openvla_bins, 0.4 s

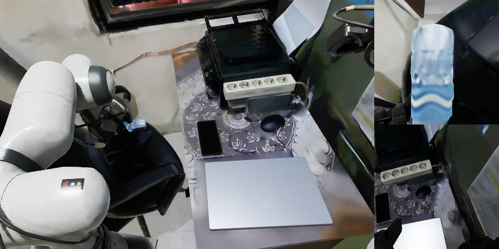R 333 -125 474, 15 19 97, 98 9 -17, 89. L -319 15 1292, 24 38 89, 21 88 -43, 56. Camera 712, -9 -66 -75

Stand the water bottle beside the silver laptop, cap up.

128 128 128 128 128 128 255 137 107 82 118 125 123 101
